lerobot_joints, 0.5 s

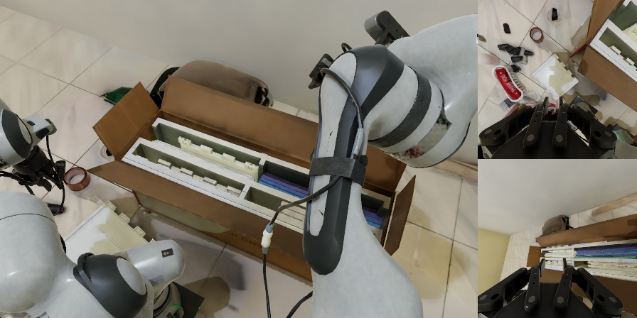R joints 0 -32 5 -103 33 99 12, 423 -42 797, 40 53 -75, 3 -83 -56, 44. L joints 45 -42 23 -139 14 97 24, 94 556 472, 2 -4 -100, 58 -81 5, 29. Camera -109 -115 1282, 52 25 -82, 44 -90 0
{"right_j1.pos": -0.5, "right_j2.pos": -32.0, "right_j3.pos": 5.0, "right_j4.pos": -102.5, "right_j5.pos": 33.5, "right_j6.pos": 99.2, "right_j7.pos": 12.4, "right_grip.pos": 50, "left_j1.pos": 44.7, "left_j2.pos": -41.8, "left_j3.pos": 23.4, "left_j4.pos": -139.0, "left_j5.pos": 13.6, "left_j6.pos": 97.2, "left_j7.pos": 24.1, "left_grip.pos": 32}

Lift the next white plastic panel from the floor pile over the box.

{"right_j1.pos": -0.6, "right_j2.pos": -32.5, "right_j3.pos": 4.9, "right_j4.pos": -103.3, "right_j5.pos": 34.0, "right_j6.pos": 99.3, "right_j7.pos": 12.2, "right_grip.pos": 50, "left_j1.pos": 51.8, "left_j2.pos": -44.4, "left_j3.pos": 22.7, "left_j4.pos": -154.3, "left_j5.pos": 17.4, "left_j6.pos": 110.8, "left_j7.pos": 11.4, "left_grip.pos": 31}
